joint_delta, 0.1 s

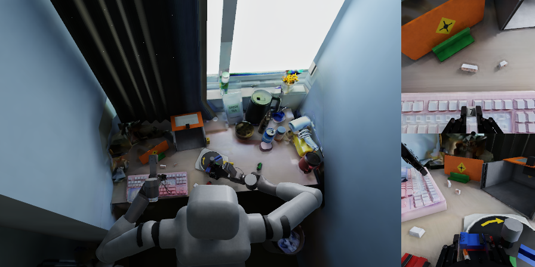R joints 45 54 -96 -94 48 -23 5, 386 -26 35, 42 87 -26, 90 -44 0, 41. L joints 13 49 8 -134 -101 50 68, 354 264 69, 53 -3 -85, 2 -100 5, 15. Camera -105 27 1335, 50 -1 -87, -5 -100 -2

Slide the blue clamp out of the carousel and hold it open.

R500500500500500500500493 L593596384499423506459494
